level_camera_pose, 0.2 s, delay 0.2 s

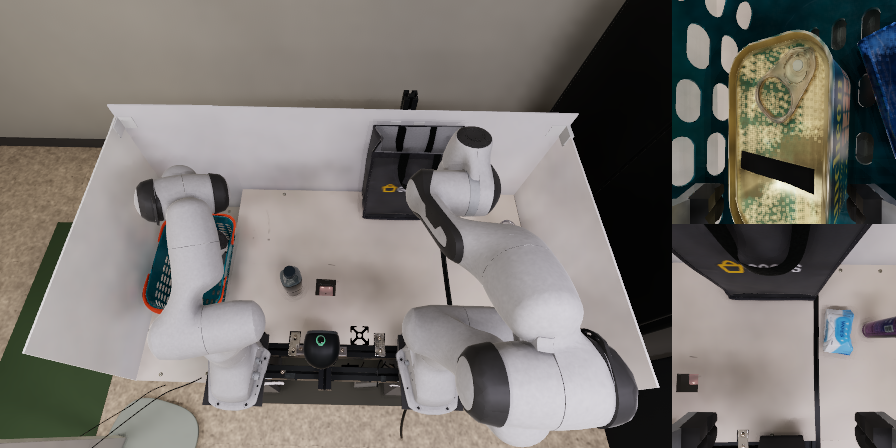R 287 866 521, 2 100 3, 100 -2 -2, 78. L -545 1386 551, -57 82 -2, 82 57 -1, 70. Camera 1287, 1 88 47, 100 -1 0
R572716380502600503600498498078 L364846388443582498582557499070

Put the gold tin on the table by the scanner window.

L364848388444583496583556497072
